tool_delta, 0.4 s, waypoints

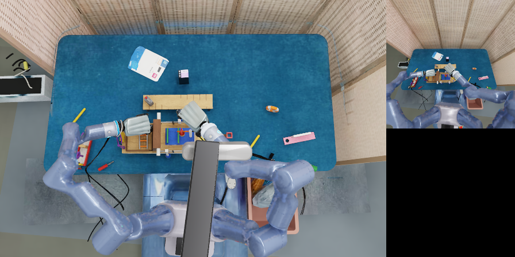R -9 1142 225, -11 99 -11, -77 -1 63, 57, tips -36 74 134, -34 150 133, -28 83 92, -42 84 79, -72 98 93. L -231 1289 229, -5 99 11, 100 5 5, 54, tips 19 73 127, 16 146 128, 15 85 84, 29 85 71, 58 99 87. Camera 1422, 0 99 17, 100 0 0

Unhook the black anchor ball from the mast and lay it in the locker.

R498469481489506545507t500500500i500499500l500500500 L500500500500500500506t500501500i500500500
